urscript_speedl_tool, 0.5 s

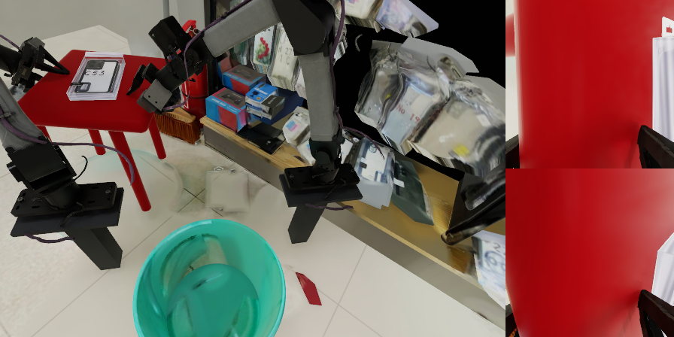R -262 430 604, -76 65 -7, -65 -76 -1, 69. L -508 425 669, 70 63 35, 66 -75 3, 66. Camera 859, 7 75 66, 100 -9 0

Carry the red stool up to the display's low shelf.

speedl(in_tool([0.042, -0.084, -0.084, 0.02, -0.19, 0.19]), a=5) # right
rq_move(174) # right
speedl(in_tool([-0.030, 0.086, 0.094, -0.04, -0.17, 0.13]), a=5) # left
rq_move(180) # left
